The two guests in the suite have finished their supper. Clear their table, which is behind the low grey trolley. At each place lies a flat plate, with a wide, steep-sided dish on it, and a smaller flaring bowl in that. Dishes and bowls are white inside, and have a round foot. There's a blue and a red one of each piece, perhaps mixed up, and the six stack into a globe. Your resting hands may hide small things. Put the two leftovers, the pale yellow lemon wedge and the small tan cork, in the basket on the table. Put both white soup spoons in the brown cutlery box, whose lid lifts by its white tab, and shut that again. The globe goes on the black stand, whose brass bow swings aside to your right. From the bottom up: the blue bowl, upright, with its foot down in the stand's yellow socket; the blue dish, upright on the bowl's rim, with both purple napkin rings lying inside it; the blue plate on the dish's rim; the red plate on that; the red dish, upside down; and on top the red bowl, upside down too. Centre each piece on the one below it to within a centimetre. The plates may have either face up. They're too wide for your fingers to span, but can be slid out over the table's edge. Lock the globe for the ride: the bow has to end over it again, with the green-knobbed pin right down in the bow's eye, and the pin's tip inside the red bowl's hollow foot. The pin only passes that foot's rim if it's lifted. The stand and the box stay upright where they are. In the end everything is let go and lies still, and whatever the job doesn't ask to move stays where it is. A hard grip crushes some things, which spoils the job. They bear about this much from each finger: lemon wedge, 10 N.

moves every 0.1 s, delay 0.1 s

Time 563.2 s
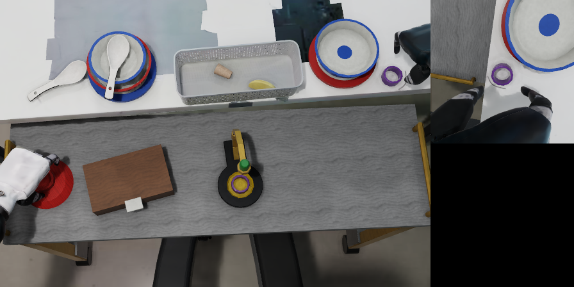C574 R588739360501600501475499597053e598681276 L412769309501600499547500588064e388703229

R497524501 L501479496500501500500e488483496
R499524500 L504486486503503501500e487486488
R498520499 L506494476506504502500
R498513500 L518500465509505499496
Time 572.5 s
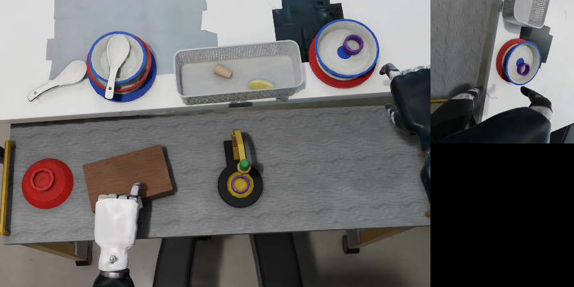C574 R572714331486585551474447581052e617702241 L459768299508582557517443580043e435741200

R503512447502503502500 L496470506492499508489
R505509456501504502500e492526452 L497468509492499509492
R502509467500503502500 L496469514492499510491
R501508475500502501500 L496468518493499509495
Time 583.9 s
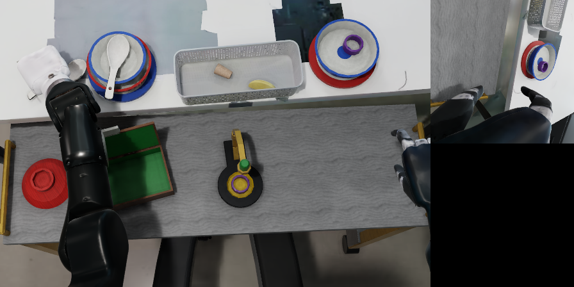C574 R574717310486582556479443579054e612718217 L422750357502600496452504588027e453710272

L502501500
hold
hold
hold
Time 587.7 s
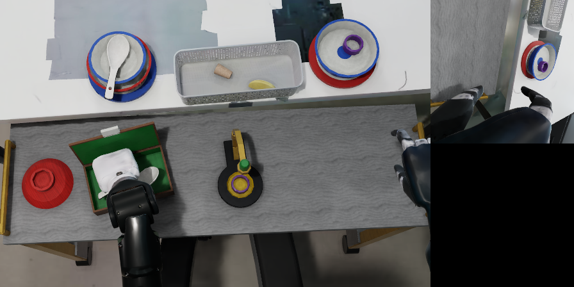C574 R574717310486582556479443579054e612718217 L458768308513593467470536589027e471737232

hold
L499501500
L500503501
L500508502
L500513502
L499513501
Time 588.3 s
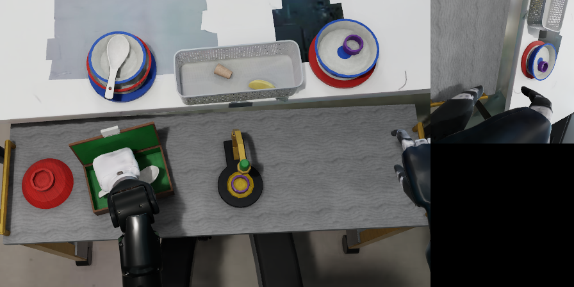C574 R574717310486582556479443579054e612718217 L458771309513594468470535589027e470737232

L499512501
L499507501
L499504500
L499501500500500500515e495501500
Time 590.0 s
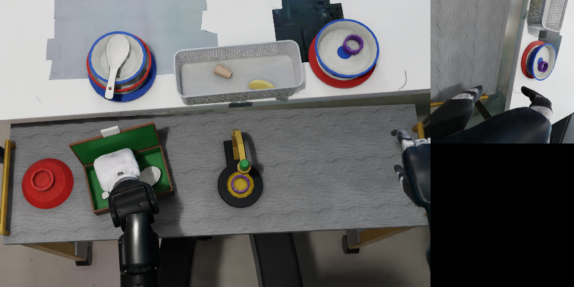C574 R574717310486582556479443579054e612718217 L458773309514594468470535589033e469738232

L502478497
L503471494
L506466495505504500500
L510464496509508500500
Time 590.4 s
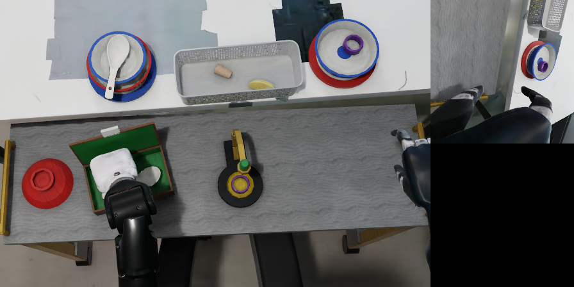C574 R574717310486582556479443579054e612718217 L458763307513594470471533590033e468738231

L516463498514515499500
L521462501518521499500
L524462503519524501500
L523463504518524503500e472505497
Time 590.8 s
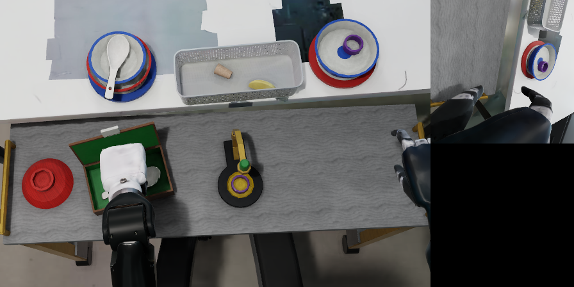C574 R574717310486582556479443579054e612718217 L467748307508599488497512599033e465739228

L527465505517526504496e469502505
L527467506516527506500
L532469507514528506500
L535469509514528506500
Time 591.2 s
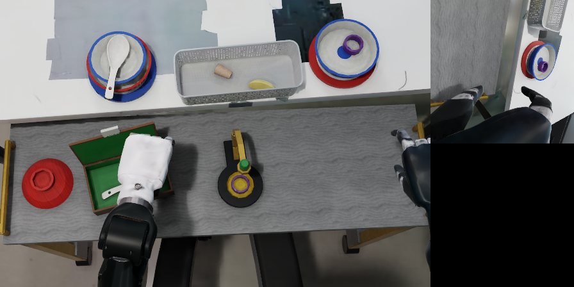C574 R574717310486582556479443579054e612718217 L481735309500600509539492592033e453739232

L539472510513529506500e466486535
L542476510510530506500e464480543
L541484512507528507500
L542488513505526506500
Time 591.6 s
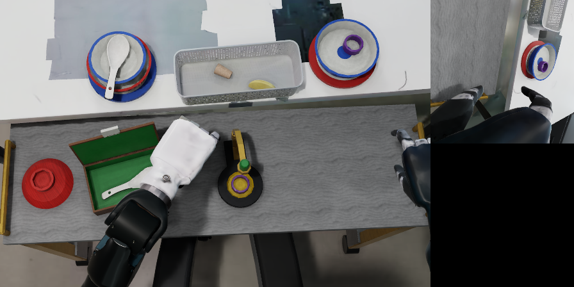C574 R574717310486582556479443579054e612718217 L495728312499598520570486570033e445734243

L538496511500521505500e490473542
L533500509498517504500e489471540
L519504509498512504500
L513505507497508503500
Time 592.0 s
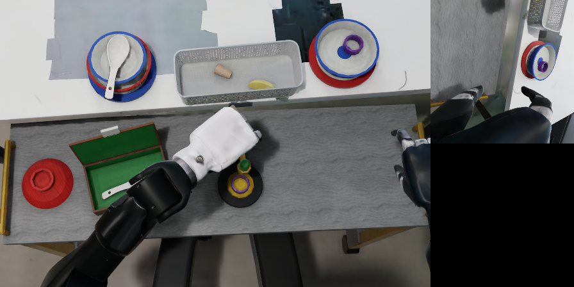C574 R574717310486582556479443579054e612718217 L508728315500598517586491550033e441725255

L508504504498504502500
L506501503499502501500e489486514
L504498502e488487512
L499497503
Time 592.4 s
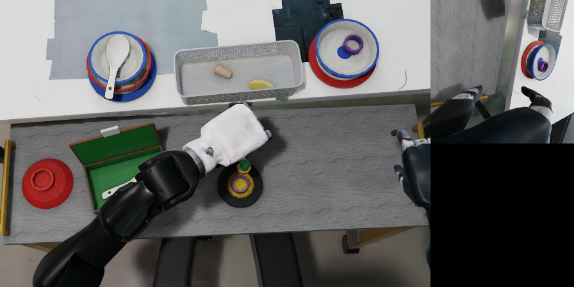C574 R574717310486582556479443579054e612718217 L511731315499599514589495546033e440722259

L499498503
L500498502
L500498502
L500498502
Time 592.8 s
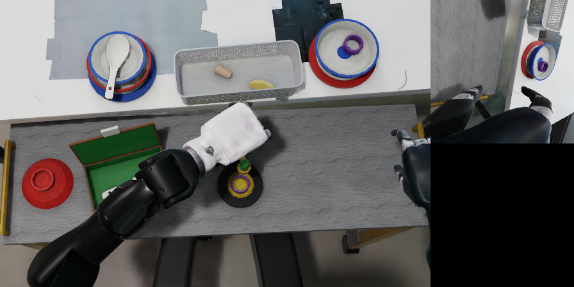C574 R574717310486582556479443579054e612718217 L511730316499599515589494546033e439720261

hold
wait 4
L500501501
L500507501
L499514500e488495503
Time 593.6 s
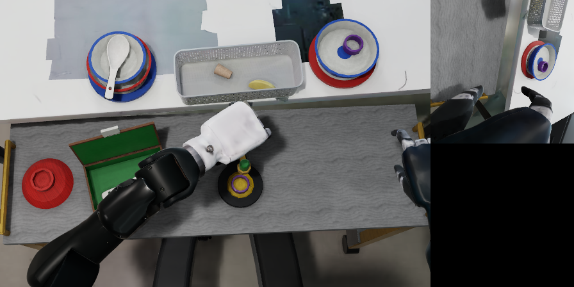C574 R574717310486582556479443579054e612718217 L511730316500599515588493546033e438720261

L499522499e487495501
L497528500
L500524500
L501522498
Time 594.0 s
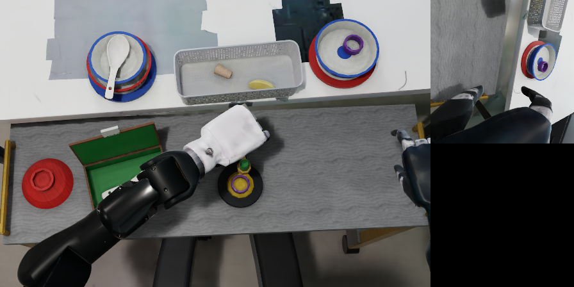C574 R574717310486582556479443579054e612718217 L511738317499599515588493547033e436719261

L505515498499499500500e501500500
L510508498e504498504
L512503500500497501500
L514499502500494500500
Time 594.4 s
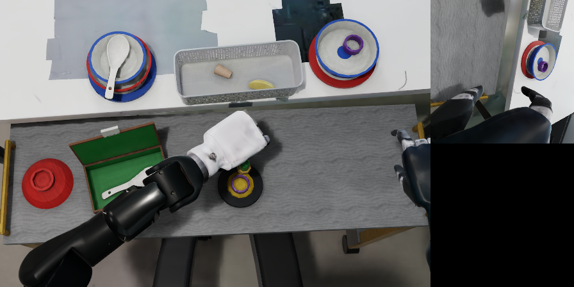C574 R574717310486582556479443579054e612718217 L513742317499599515587494549033e438720260

L518499504500490500500
L520500507500486500500
L521500510500482499500
L522501513499480499500
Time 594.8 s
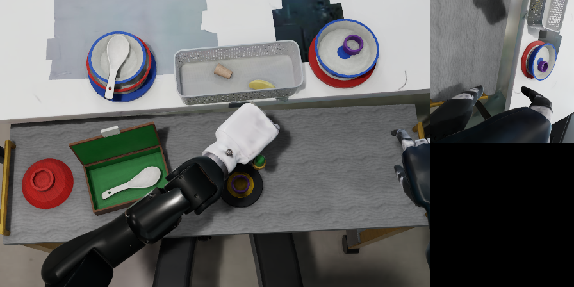C574 R574717310486582556479443579054e612718217 L518742322496599515575493566033e448722261

L519501517499479499500
L516501519499479500500
L509499521499480500500
L506499521500481500500e543496494
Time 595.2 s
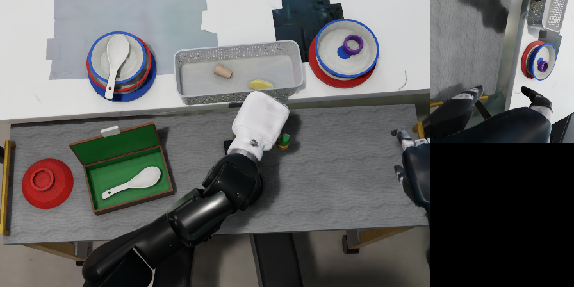C574 R574717310486582556479443579054e612718217 L523743330492599512552494585033e463722260

L503498518500485500500e537498491
L502501511498488498500
L501502505498493499500
L500501503499497500500
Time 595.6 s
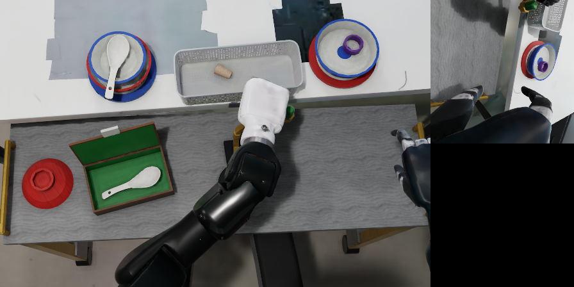C574 R574717310486582556479443579054e612718217 L524742336490599511537494593032e474720259

Le509502494
Le508503493
L501503497
L502503497
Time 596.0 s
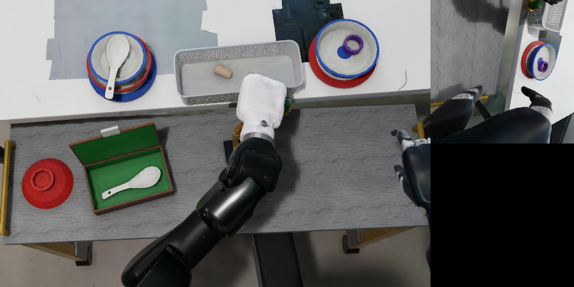C574 R574717310486582556479443579054e612718217 L523741337490599511535493593032e476720259

L501503498
L500502499
L501502499
hold
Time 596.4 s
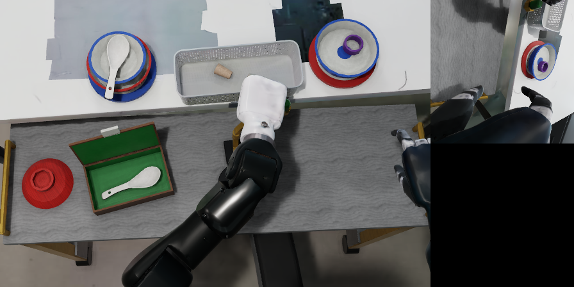C574 R574717310486582556479443579054e612719217 L523742336490599510535494593032e476720258

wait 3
R499501500 L500499499
R498501500 L500498499
R493505500499499500500e484514501 L500492497
R488509500497498500500e478518502 L501486496e505502495
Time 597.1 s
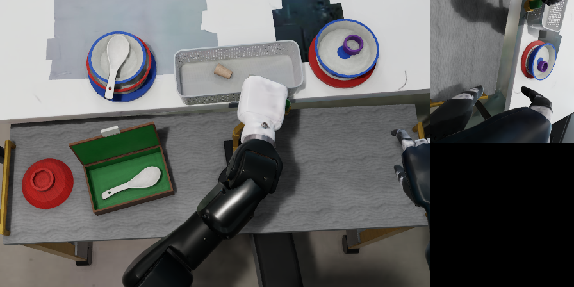C574 R573718310487583555478444580054e609721217 L523740336489599511535494593032e477720258

R478516500496496502500 L501477497e506499498
R473520501495495502500 L502472496
R466526501493493501500e473518509 L494471500504502497500
R461530502491492501500e468520512 L488471504509504495500
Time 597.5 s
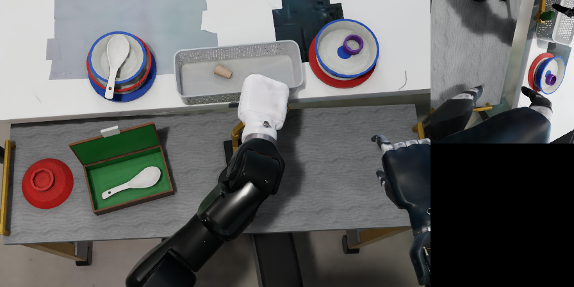C574 R563727309483587546472451583055e601727219 L523730335492599514537490592032e473722257

R451535502490492501500 L471478507513506494500
R446537502489491500500 L460485508516509493500
R443538502488489498496 L446487511518510494500
R444538503488489496500 L439488512519510496500
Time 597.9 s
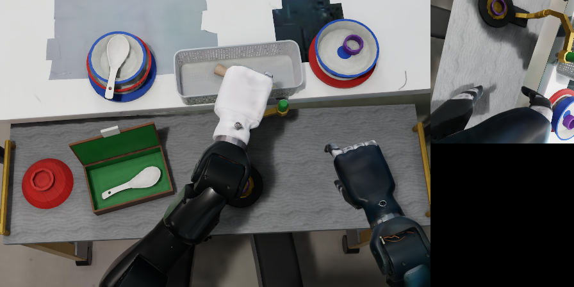C574 R547741308481593531463464586055e591732224 L511724337503594534547469583032e460725256

R444538504489489494500 L433489513518510498500
R443537504489489493500 L431491513516510499500
R447533504489489493500 L428493514513508498500
R451528504490490493500 L428495515510507497500
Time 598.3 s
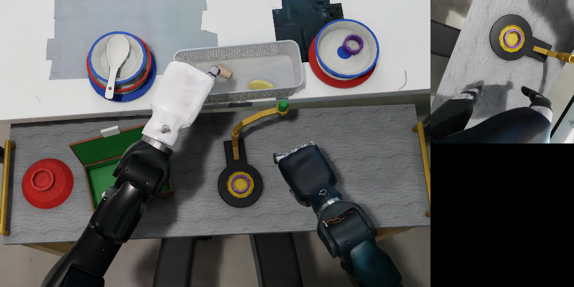C574 R525760308489599510447485583055e578734234 L483719342515582555558447563032e434725252

R460522504493492492500 L430499515507504494500
R464518503494493492500 L431500516505502492500
R472513503495494494500 L438503514502501489500e461478501
R479509503497495496500 L444505513501499488500e466477504
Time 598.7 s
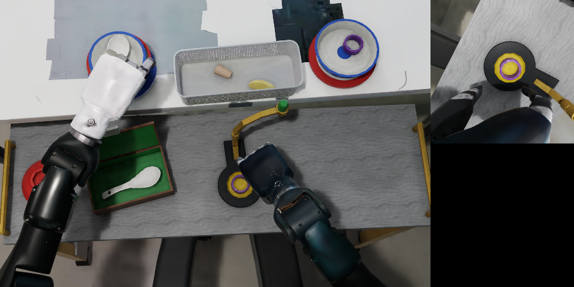C574 R515767308498600502440497580055e570733241 L461720345528576559553437557032e420721250

R488504503499497497500 L454506511500498490500
R493502502 L464507509499498490500
R496500501 L477507507499498492500
R498499500 L483506506499497494500e493490506
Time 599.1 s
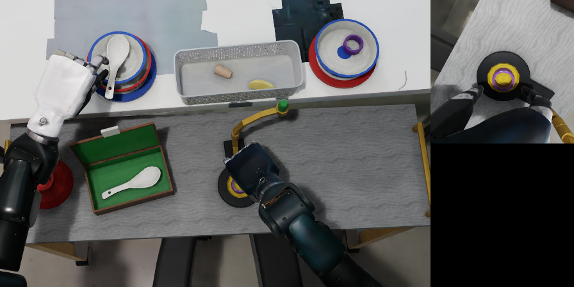C574 R512768309500600501438500579055e566733243 L446724348537571559541430559032e412716251

L491501504500498496500e491489505
L495500503500500499500
L497498502
L499497502
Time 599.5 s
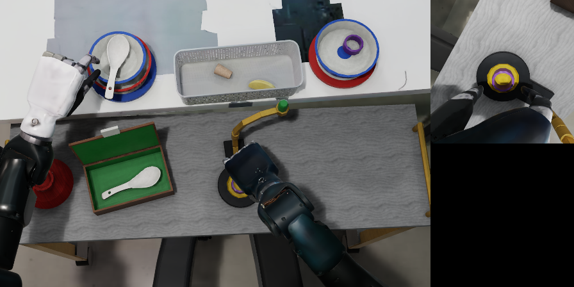C574 R512768309500600501438500579054e566733243 L444725349539571559538429559032e411714252

L501497501
L500497501
L500497501
L500497501
L500498501
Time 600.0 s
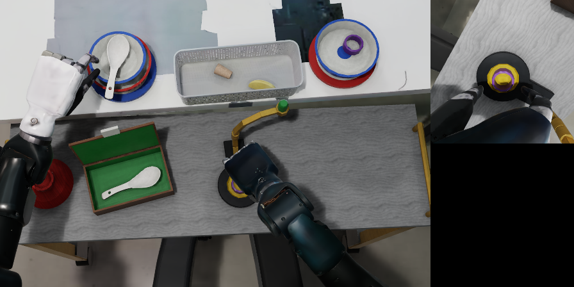C574 R512768309501600501438500578054e566733244 L444725349539570559538429559032e411714252

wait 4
R500502500
R500503500
R499508500
R499513500
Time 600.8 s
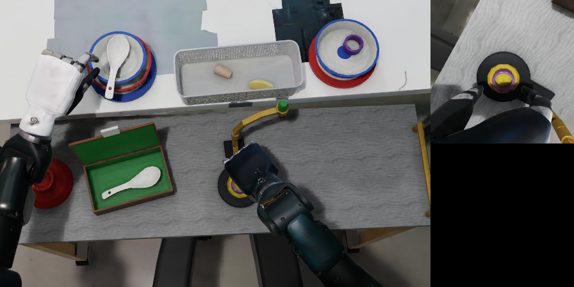C574 R512769309501600501438500578054e566733243 L444724349539570559538429559032e411714252

R500517500
R500517499
R500515498
R500511498
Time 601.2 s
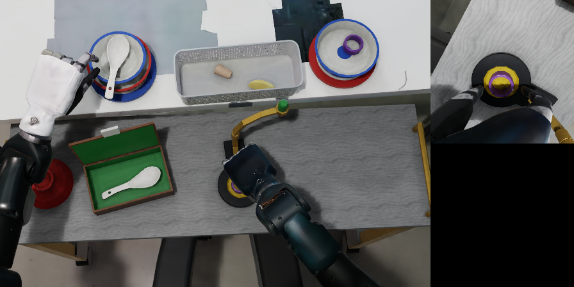C574 R511775309501600501438500578054e565733243 L444724349539570559538429559032e411714252

R500507499
R500504500
R499502500500500501489
R499501500500500501489
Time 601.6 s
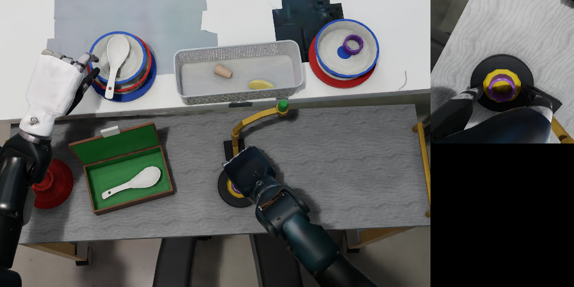C574 R511776309501600501438500578049e565733242 L444724349539570559538429559032e411714252

R500501500500500500478
R500500500500500500483
R500500500500500501468
R500500500500500501468
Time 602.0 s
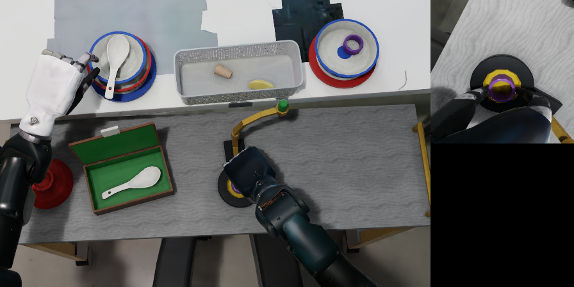C574 R511777309501600501438500578037e565733242 L444724349539570559538429559032e411714252

R500500500500500500468
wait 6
R500499500
R500497500
R500491500
